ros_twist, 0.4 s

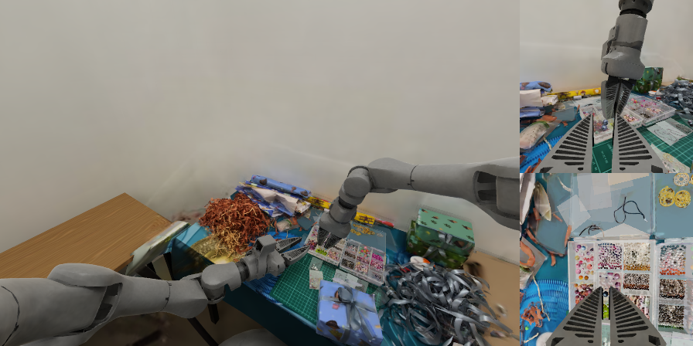R 443 -219 20, 12 14 -98, -49 -85 -18, 10. L 405 -128 70, 53 -84 -14, -85 -53 0, 34. Base. Camera -118 25 675, 86 0 -51, 0 -100 0

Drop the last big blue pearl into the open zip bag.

right_twist: {linear: {x: -0.001, y: -0.002, z: 0.006}, angular: {x: -0.01, y: 0.00, z: 0.00}}
right_gripper: {position: 0.002}
left_twist: {linear: {x: 0.000, y: 0.000, z: 0.000}, angular: {x: 0.00, y: 0.00, z: 0.00}}
left_gripper: {position: 0.031}
cmd_vel: {linear: {x: 0.000, y: 0.000}, angular: {z: 0.000}}
